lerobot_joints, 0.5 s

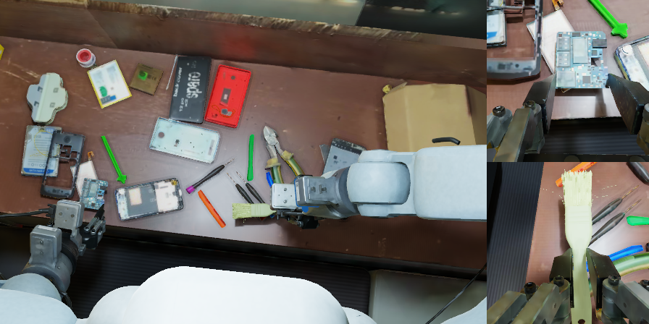R joints -151 -47 69 119 51 -19 -8, 246 -47 57, -6 46 -89, 99 13 0, 14. L joints 30 -6 86 -127 -67 -23 -47, 222 300 28, 62 -4 -79, -6 -100 0, 46. Camera 96 -2 1265, 19 2 -98, 10 -100 0
{"right_j1.pos": -150.8, "right_j2.pos": -47.0, "right_j3.pos": 69.3, "right_j4.pos": 119.3, "right_j5.pos": 50.5, "right_j6.pos": -19.3, "right_j7.pos": -8.4, "right_grip.pos": 13, "left_j1.pos": 30.2, "left_j2.pos": -5.6, "left_j3.pos": 85.5, "left_j4.pos": -127.0, "left_j5.pos": -67.0, "left_j6.pos": -22.8, "left_j7.pos": -46.5, "left_grip.pos": 46}

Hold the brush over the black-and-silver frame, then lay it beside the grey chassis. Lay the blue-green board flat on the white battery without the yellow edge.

{"right_j1.pos": -151.3, "right_j2.pos": -49.2, "right_j3.pos": 70.2, "right_j4.pos": 119.2, "right_j5.pos": 53.4, "right_j6.pos": -20.0, "right_j7.pos": -6.3, "right_grip.pos": 0, "left_j1.pos": 33.6, "left_j2.pos": -6.6, "left_j3.pos": 82.7, "left_j4.pos": -124.7, "left_j5.pos": -67.3, "left_j6.pos": -23.7, "left_j7.pos": -45.4, "left_grip.pos": 0}
